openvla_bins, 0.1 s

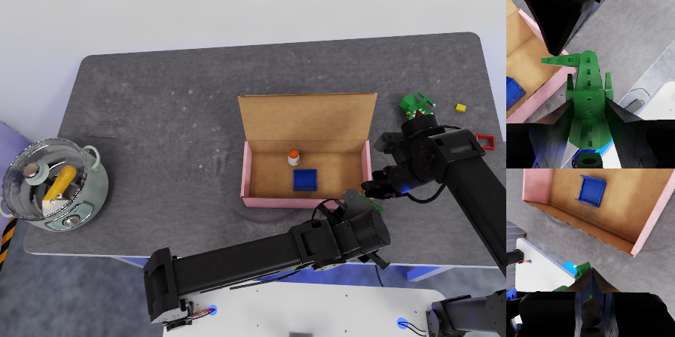R 258 57 791, -42 38 82, 88 -6 47, 0. L 232 130 770, 52 -4 85, 66 65 -38, 36. Camera 944, -13 -40 -91

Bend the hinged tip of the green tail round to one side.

139 118 122 133 130 128 78 128 128 128 128 128 128 0
